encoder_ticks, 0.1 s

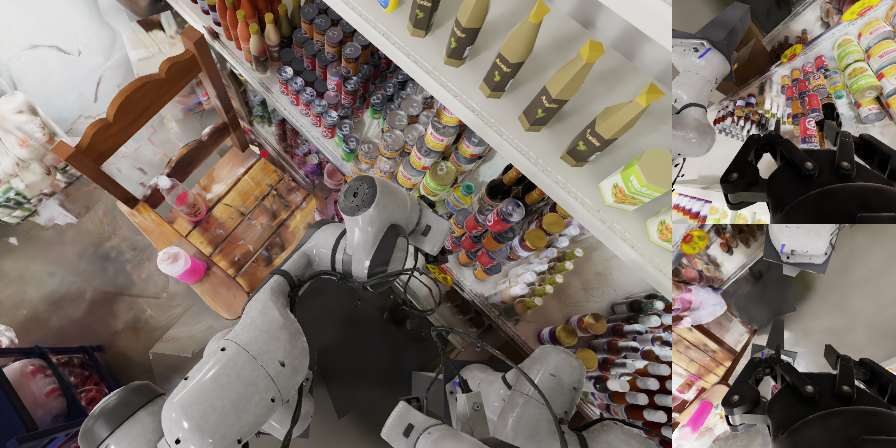R joints 60 -72 31 -158 32 92 -32, -68 -22 456, -2 9 -100, -98 -21 0, 72. L joints -36 -31 -4 -146 -40 137 61, 326 -84 497, 9 -59 -80, 98 21 -4, 72. Camera 72 133 1335, 30 2 -95, 8 -100 0
2729,1224,2401,253,2411,3100,1684,72,1643,1695,2000,382,1592,3612,2744,72

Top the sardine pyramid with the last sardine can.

2729,1224,2401,253,2411,3100,1684,71,1644,1699,1999,388,1596,3609,2742,72
